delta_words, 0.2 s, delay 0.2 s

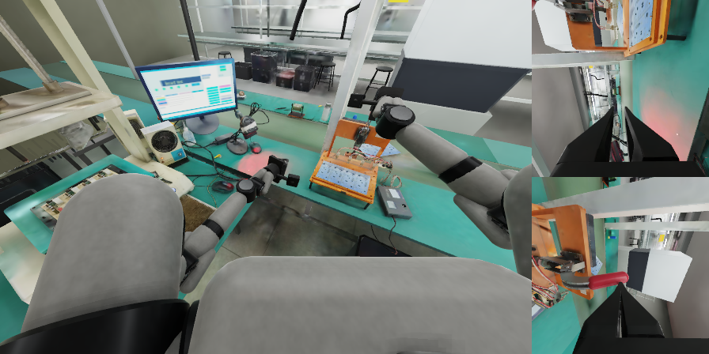R 411 261 613, 35 39 85, 15 -92 36, 0. L 83 471 543, 60 23 77, -16 97 -16, 17. Base. Camera 640, 0 72 70, 100 0 0

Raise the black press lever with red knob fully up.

R right 24 down 9 away 37 tipnear 3 tipleft 1 L right 0 tipaway 0 close 1
